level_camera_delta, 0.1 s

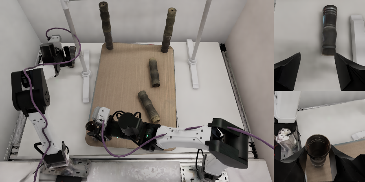R -165 747 264, -96 18 23, 24 0 97, 41. L -392 875 694, -9 54 84, 99 -1 11, 67. Camera 961, 1 87 50, 100 -1 0

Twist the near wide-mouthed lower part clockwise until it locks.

R511503518501543499493 L500500500500500500499
